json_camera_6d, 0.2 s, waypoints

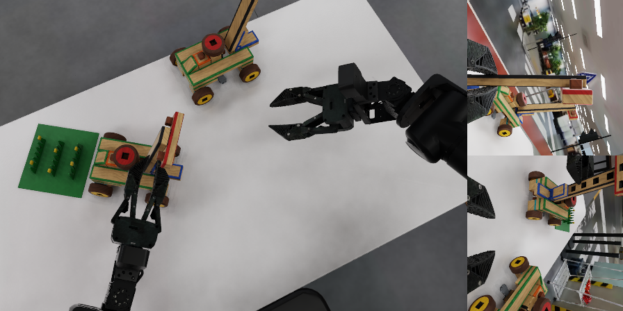R 82 -82 953, -88 8 47, 8 -95 31, 45. L -157 12 874, 18 -94 30, 94 26 24, 16. Camera 1004, 0 -31 -95
{"right": {"position": [0.082, -0.082, 0.953], "rotation": [-0.470, -0.304, -0.828, 0.077, -0.949, 0.305], "gripper": 0.045}, "left": {"position": [-0.157, 0.012, 0.874], "rotation": [0.298, -0.240, -0.924, 0.937, 0.256, 0.236], "gripper": 0.016}}

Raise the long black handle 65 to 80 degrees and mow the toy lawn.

{"right": {"position": [0.082, -0.082, 0.953], "rotation": [-0.471, -0.302, -0.829, 0.073, -0.950, 0.305], "gripper": 0.045}, "left": {"position": [-0.169, 0.011, 0.875], "rotation": [0.299, -0.243, -0.923, 0.938, 0.254, 0.237], "gripper": 0.000}}
